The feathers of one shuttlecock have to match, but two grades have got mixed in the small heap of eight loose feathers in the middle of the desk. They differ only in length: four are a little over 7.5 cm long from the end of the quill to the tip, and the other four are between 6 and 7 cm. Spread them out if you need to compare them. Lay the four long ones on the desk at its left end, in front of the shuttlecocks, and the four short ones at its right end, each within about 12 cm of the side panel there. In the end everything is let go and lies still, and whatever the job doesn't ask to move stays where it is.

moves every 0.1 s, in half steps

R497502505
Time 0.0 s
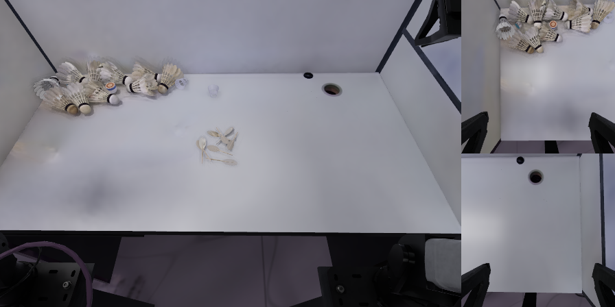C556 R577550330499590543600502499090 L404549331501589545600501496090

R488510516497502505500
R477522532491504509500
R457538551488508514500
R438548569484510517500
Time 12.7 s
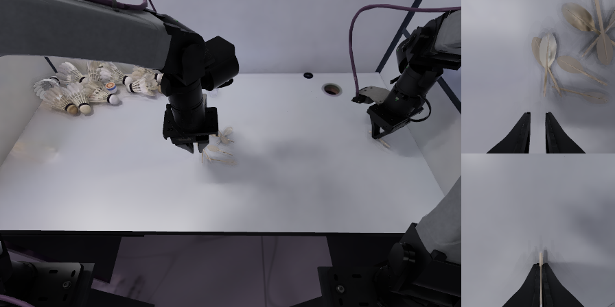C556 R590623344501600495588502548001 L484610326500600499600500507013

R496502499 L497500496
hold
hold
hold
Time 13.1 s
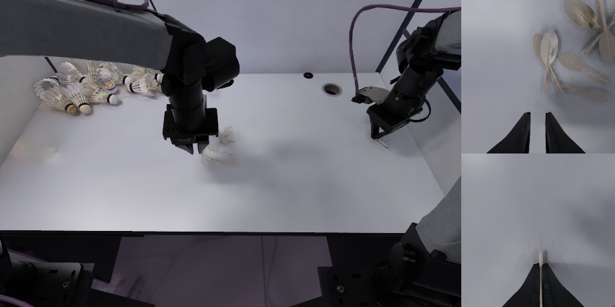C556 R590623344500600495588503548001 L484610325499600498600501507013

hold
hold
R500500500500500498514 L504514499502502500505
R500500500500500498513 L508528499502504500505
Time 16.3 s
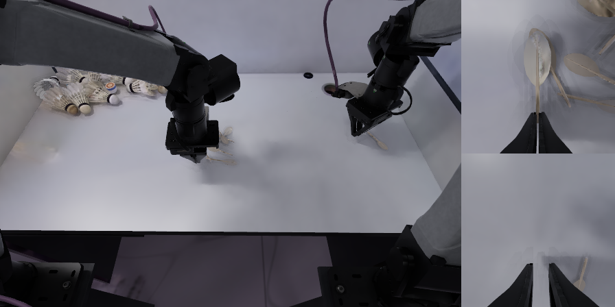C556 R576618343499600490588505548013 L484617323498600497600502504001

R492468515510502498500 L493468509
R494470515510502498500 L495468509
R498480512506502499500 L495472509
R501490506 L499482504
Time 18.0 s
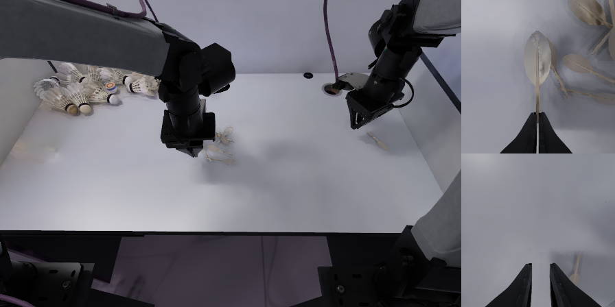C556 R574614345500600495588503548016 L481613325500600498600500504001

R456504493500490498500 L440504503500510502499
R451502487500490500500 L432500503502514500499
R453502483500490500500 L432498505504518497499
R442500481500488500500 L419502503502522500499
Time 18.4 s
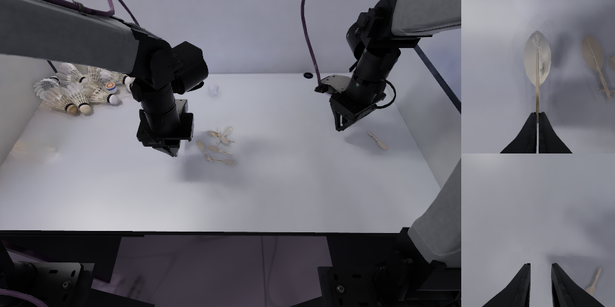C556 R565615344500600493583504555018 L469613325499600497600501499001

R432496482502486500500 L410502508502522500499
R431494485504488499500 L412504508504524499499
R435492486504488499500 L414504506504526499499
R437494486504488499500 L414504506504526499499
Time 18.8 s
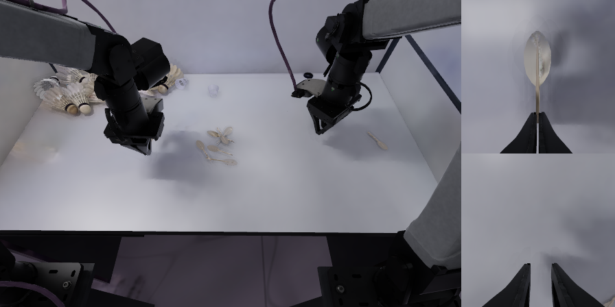C556 R553615343501600493577504563018 L454613327500600497600500492001

R437494486504488499500 L414504507504526499499
R437494486504490499500 L414506507502526500499
R437494488504490499500 L414506506502526500499
R438494490504488499500 L414506506502528500499
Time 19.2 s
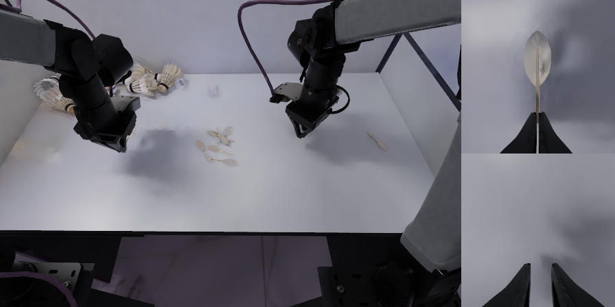C556 R541615340502600493571503570018 L439613329500600497599499484001

R438492492504488499500 L415506501502528500499
R436494494504488499500 L415506503502528500499
R436496494502488500500 L415506503502530500499
R438502492500488498500 L415508503502530502499
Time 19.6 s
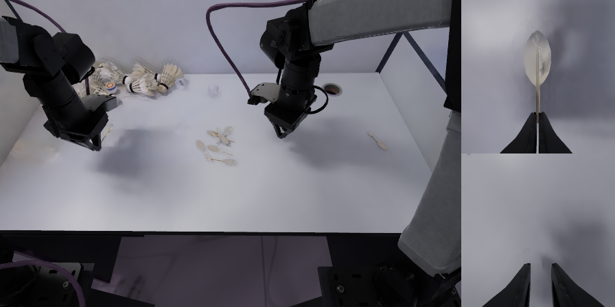C556 R529613339501600497564502577018 L424613330500600497597499475001

R440506489498488498500 L415508501502530502499
R439508487497488496500 L415506501502530502499
R439508487497488496500 L413506502502528502499
R437508488497488496500 L413506504502528502499
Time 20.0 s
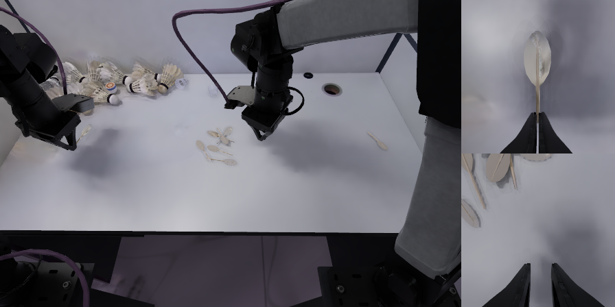C556 R518613338501600497557502582018 L409613331501600497594498467001

R439508487497488496500 L414506506502530502499
R444508489497490496500 L418506507502530502499
R464508491497494496500 L445508509502524502499
R467508493497494496500 L455516509500522502499
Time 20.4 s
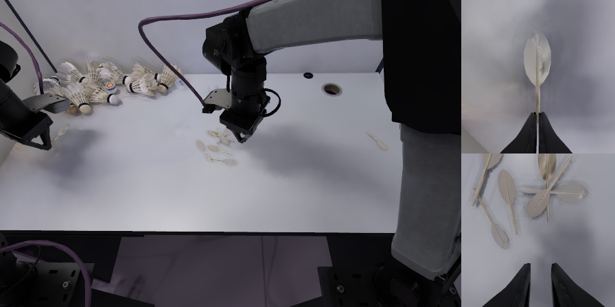C556 R508613336501600497551502586018 L396612331500600499591500458001

R468510493497494496500 L463522508498520500499
R464510491497492496500 L461524508498516500499
R468510491497492496500 L461520510500512500499
R478510491497494496500 L473518508502512502499
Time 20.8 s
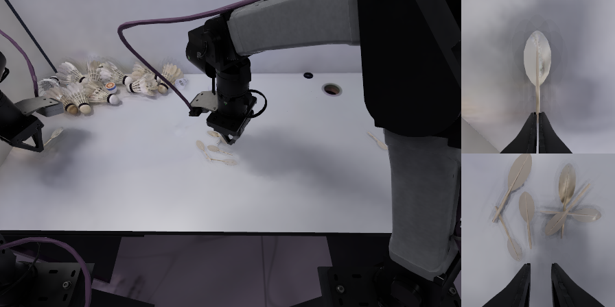C556 R501613335501600497546502589018 L390614332500600498588499453001

R485510494497498496500 L483520509502510502499
R489510496497498496500 L489526508500508500499
R487510496 L490530504
R487510496497498496500 L492532501
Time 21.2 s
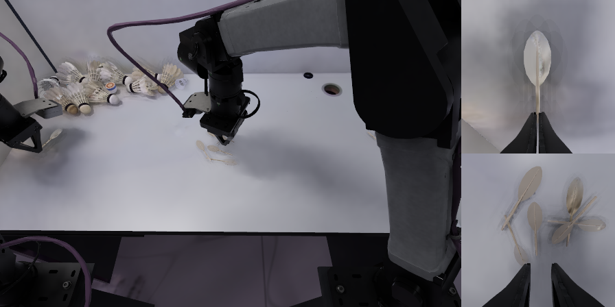C556 R498613335502600497544502590018 L387616333500600498587499450001

R487510496497496496500 L492530503
R489510496 L494530501
R495510497 L498526498
R502510498 L499522496
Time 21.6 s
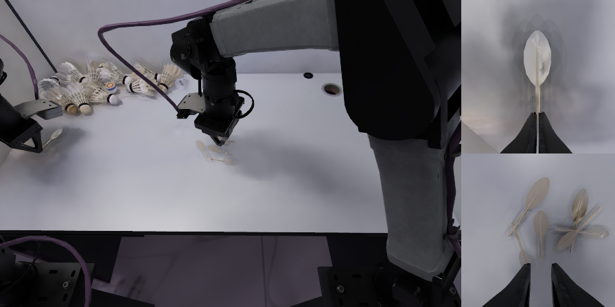C556 R496613334502600497543502590018 L386618334500600500586500450001

R504510499 L503520493
R506512499 L503520491
R504512499 L503520491
R504512499 L502520489
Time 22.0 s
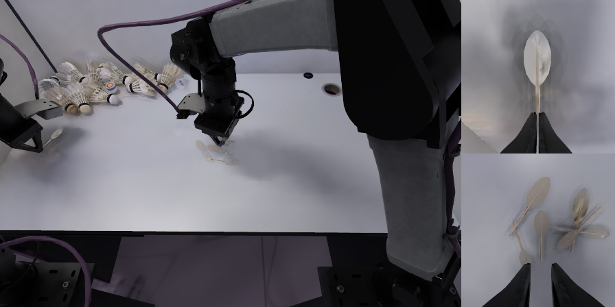C556 R496613334502600497543502590018 L386618334500600500586500449001

R504510499 L502518489
R504506499 L503512491
L502504498
hold
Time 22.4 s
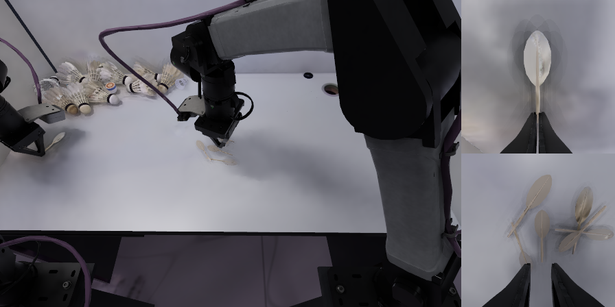C556 R496614334503600496543503590018 L387620333500600498586499449001

hold
hold
hold
R508518499 L500500500500500500514
R512536498 L500500500500500500513
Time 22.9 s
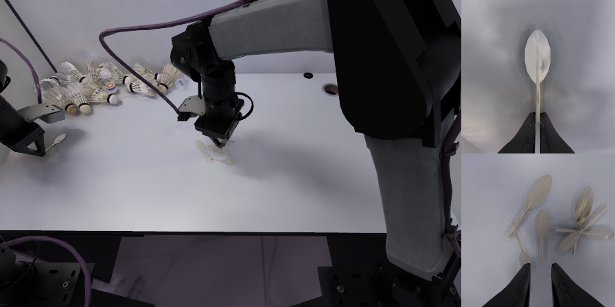C556 R496614334503600496543503590018 L387620333500600498586499449004

R514548498 L500494500500500500509
R510550500 L500488500
R503546506 L500478500
R499546506 L500468500
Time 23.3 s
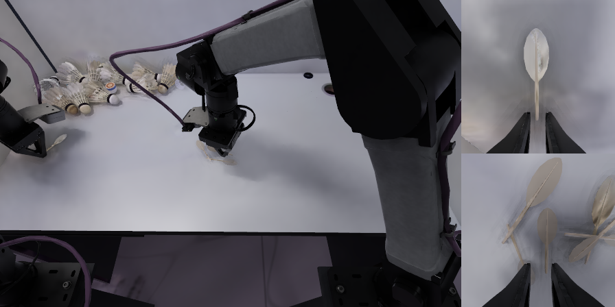C556 R497622332504600495543503590018 L387620332500600497586498449013

R499532506 L506458501
R501520504 L509448505
R501510504 L519446507
R502508502 L529450506
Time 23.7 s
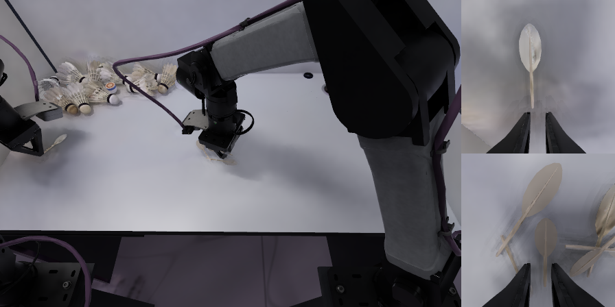C556 R497624333503600496543503590018 L388617332501600497586498449013

R504508499 L541460506
R504508499 L545468503
R506508499500500498482 L544474499
R508508497498500498482 L542478497
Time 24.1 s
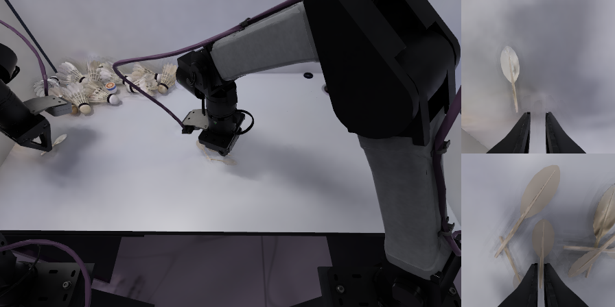C556 R497624333503600496543502590003 L394614333500600498585499447013

R508494497498500498495 L537480492
R507480495 L533482493
R506480497 L523484494
R510472498 L517484495
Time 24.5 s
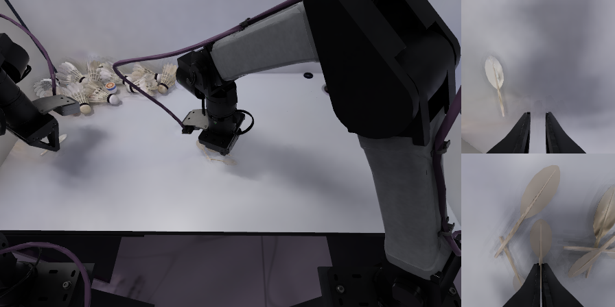C556 R497624333503600496543502590001 L399613332500600497585499448013

R514464498 L512484496
R516460498 L511484494
R518454497 L512484496
R516450499 L512484496
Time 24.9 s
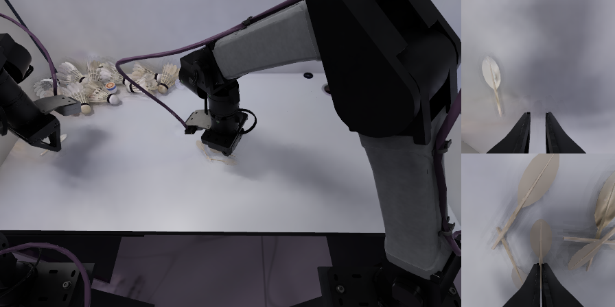C556 R499624332505600494543504590001 L400613332500600497586499449013

R511446502 L512484496
R507442505505498505500 L512484496
R503446506505498505500 L510484496
R501452506507498505500 L508484497
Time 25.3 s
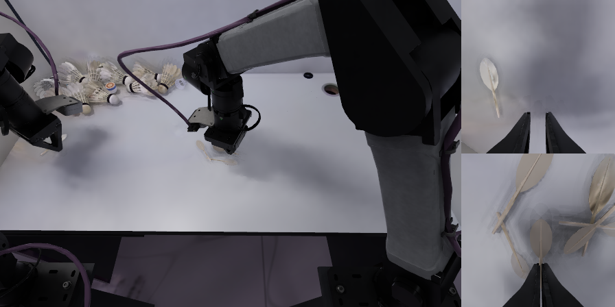C556 R501621332505600493544504590001 L400613332500600497586499449013

R499458504507498505500 L506484497
R497462507507498505500 L505484495
R495462507505498505500 L506486497
R495462507505498505500 L504492497
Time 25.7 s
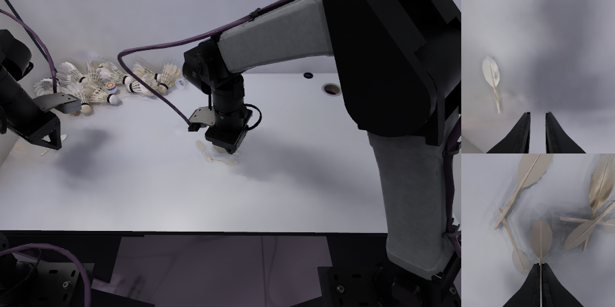C556 R501620332505600493543504590001 L401611332500600499586499449013

R493464507505498505500
R493472509505500505500
R493484509
R497496507
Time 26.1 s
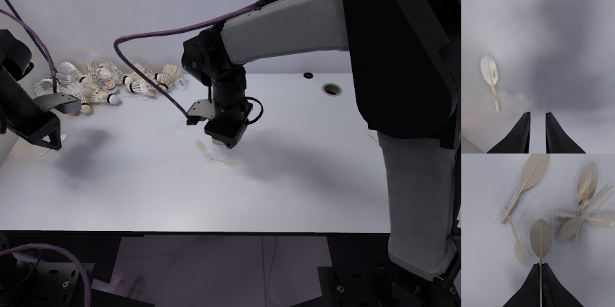C556 R501616333503600495543503590001 L401611331500600498586499450013

hold
hold
hold
R528502498500506500500 L524502500500492500504
R558502495500512500500 L549502500500484500505
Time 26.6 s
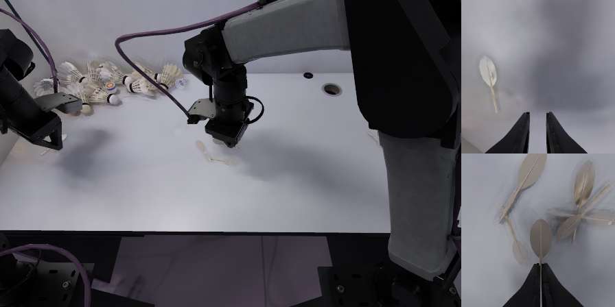C556 R502616333503600495544503590001 L403611331500600498587499450016

R558504495500510500500 L546502499500484500500
R566502494500512500500 L551500500500478500500
R566506494502512500500 L555498499502470500500
R581510487500514500500 L565498500502468500500
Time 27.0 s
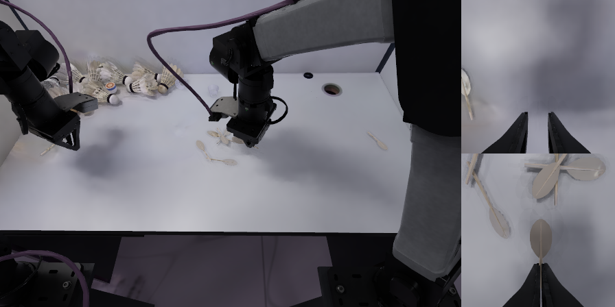C556 R514615332503600495551503586001 L413612331500600497590499457017

R589508488500516500500 L573498501502466500500
R588506492502516500500 L571498501502462500500
R582508493502516500500 L571498503502460500500
R582510491502514500500 L572498505502460500500
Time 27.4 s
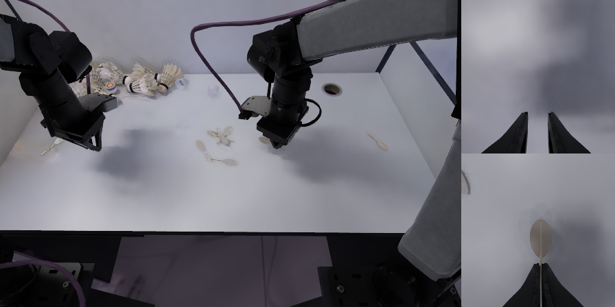C556 R528615331502600495560503580001 L426612330500600497595500470017

R586512491502514500500 L574496509502460500500
R585510489500514500500 L573498513502460500500
R585510489500514500500 L575502511500458500500
R585510489500512500500 L574504509498458500500
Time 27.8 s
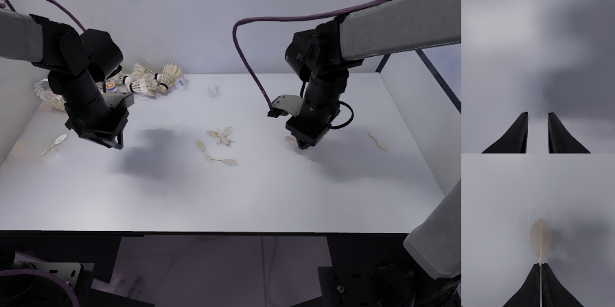C556 R543615331502600495568503573001 L439611330500600499599500485017

R585512485500512500500 L572502507498460500500
R585512485500512500500 L574502507500460500500
R583512485500512500500 L574502507500460500500
R581512485500512500500 L574504505498460500500
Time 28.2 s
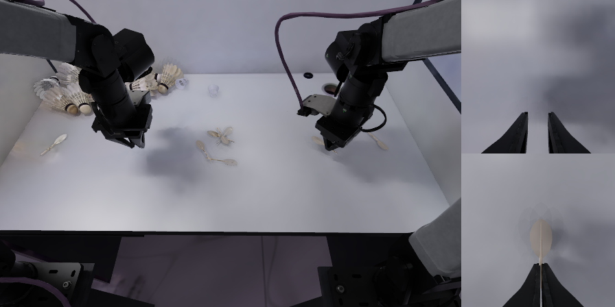C556 R557615330501600495576502565001 L452611330500600499600500500017

R583512485498512500500 L574504507498460500500
R583512485498510500500 L574506505498460502500
R581512485498510500500 L571506503496462503500
R580512481498510500500 L573506503496462503500
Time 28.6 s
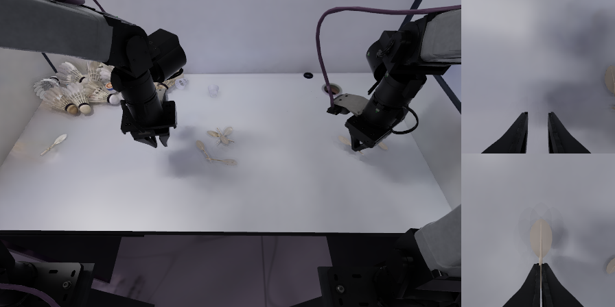C556 R572615329500600496582502557001 L466611331501600499599499516017

R580512481498510500500 L573506503496462501500
R578512482498510500500 L571506501496462501500
R548512486 L546508499496472503500
R537518490498502500500 L542508499496472503500
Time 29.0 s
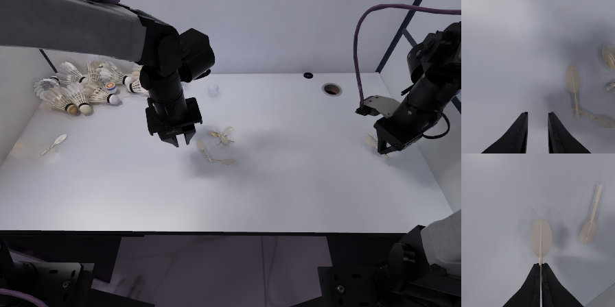C556 R585615327500600496586502550001 L477610331502600500595499530017

R531522493498502500500 L540508500496474503500
R534526495496504501500 L547508501496476503500
R533530493496504501500 L542510499496478503500
R523530494 L530510499497482505500
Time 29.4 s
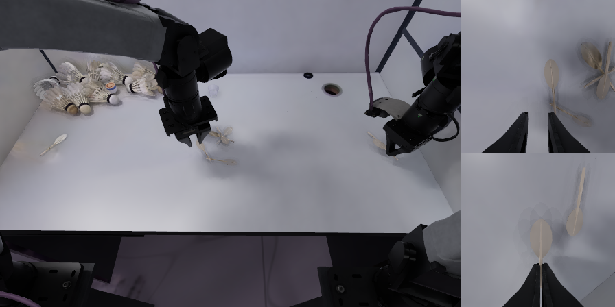C556 R590616327500600497588501548001 L485610331502600500592498539017

R514530498496500501500 L522512501497484505500
R508532499 L518512501497486505500
R506536497 L518512499497488505500
R503536495 L516512501497490505500
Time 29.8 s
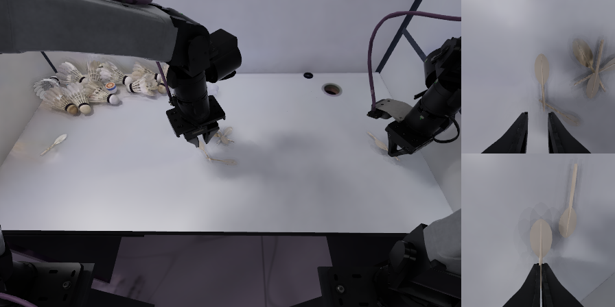C556 R592618327501600497588501548001 L488610331502600499590499545017

R503536493 L516512501497490505500
R502538489494502503500 L516512501497490505500
R500536488492502503500 L512512500497492505500
R498534484492502503500 L506512499497496505500
